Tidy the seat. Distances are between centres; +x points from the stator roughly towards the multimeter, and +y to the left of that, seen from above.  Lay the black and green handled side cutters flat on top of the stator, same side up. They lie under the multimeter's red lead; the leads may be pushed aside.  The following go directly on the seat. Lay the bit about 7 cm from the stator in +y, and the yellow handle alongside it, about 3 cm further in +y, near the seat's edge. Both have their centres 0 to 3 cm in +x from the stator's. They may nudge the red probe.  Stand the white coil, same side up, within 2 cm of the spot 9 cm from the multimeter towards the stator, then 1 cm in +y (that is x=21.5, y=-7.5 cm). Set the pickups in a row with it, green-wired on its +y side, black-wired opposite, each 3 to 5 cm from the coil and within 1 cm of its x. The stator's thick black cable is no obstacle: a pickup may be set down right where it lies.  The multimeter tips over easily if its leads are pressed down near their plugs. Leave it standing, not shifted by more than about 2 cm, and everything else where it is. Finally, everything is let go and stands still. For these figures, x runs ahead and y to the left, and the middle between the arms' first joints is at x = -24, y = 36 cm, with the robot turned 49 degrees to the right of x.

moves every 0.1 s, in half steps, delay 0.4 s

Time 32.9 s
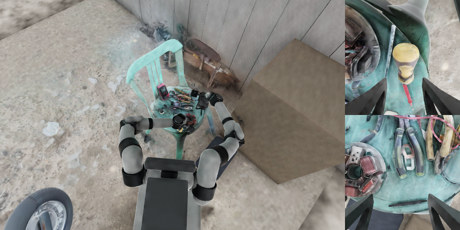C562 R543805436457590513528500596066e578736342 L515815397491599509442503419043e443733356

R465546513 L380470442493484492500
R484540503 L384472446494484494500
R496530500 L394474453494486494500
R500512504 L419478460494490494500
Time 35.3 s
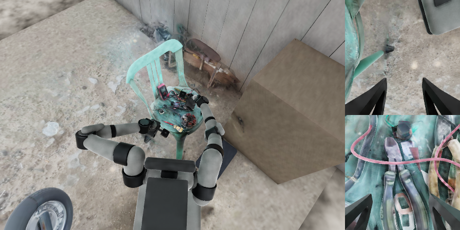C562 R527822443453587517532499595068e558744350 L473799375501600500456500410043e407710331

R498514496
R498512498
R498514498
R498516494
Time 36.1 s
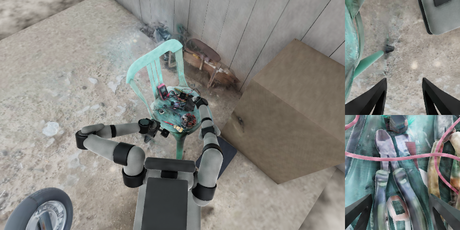C562 R528827444453586519533497594068e552746352 L473799375501600500456500410043e407710331

R500500500
R500502496
R500502496
R500502496
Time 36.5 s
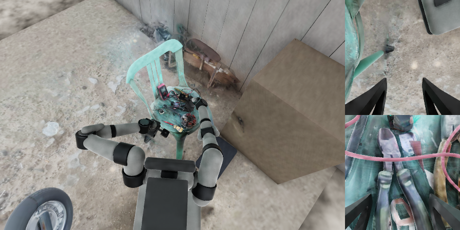C562 R527829444453586518533498594068e551747352 L473799375501600500456500410043e407710331

R500500496498500500460
R500500496498500500460
R500500498498500500460
R500502498498500500460
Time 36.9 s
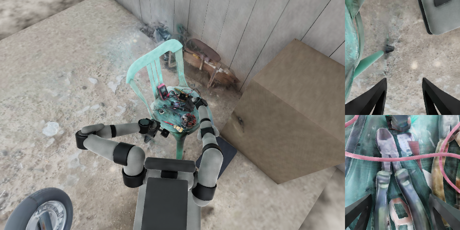C562 R527829444453586518533498594068e551747352 L473799375501600500456500410043e407710331

R504502498498500500460
R502488498
R504476498
R522472498
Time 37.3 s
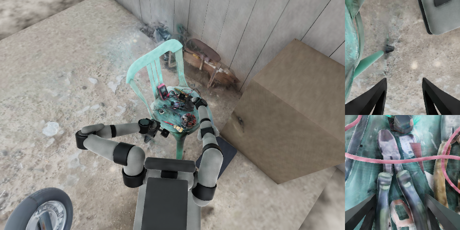C562 R527829444453586518533498594057e552747352 L473799375501600500456500410043e407710331

R551472506
R579474504
R582478498
R568460497
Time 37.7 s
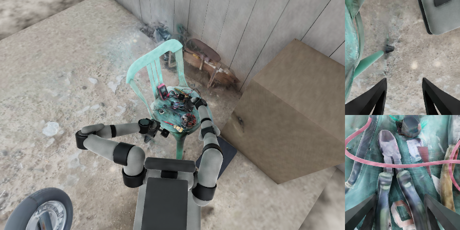C562 R525828441451586515530501595057e553745352 L473799375501600500456500410043e407710331

R554440500
R531430490502496500490
R514434475502492500490
R494460450500486498490
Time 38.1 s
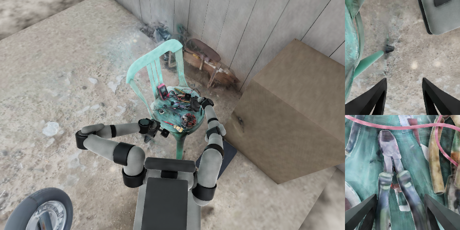C562 R539824440452586516532500595057e563743349 L473799375501600500456500410043e407710331

R491484436500484498490
R487494427500482498490
R484498423500480498490
R485502429498482498490
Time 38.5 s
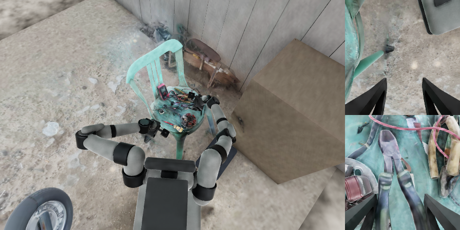C562 R540814434450586513525500597056e575739343 L473799375501600500456500410043e407710331

R488500441500486500490
R489504457500490500490
R492510469500492500490
R495514484
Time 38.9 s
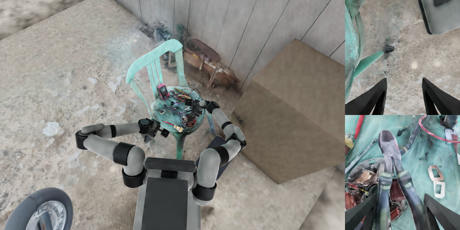C562 R535813421450586506512499599056e584737337 L473799375501600500456500410043e407710331

R496516494
R498514500
R500512502
R498506504
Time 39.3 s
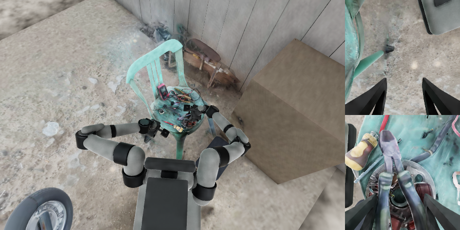C562 R533815413450586503505500600056e588736333 L473799375501600500456500410043e407710331

R496500504
hold
hold
hold
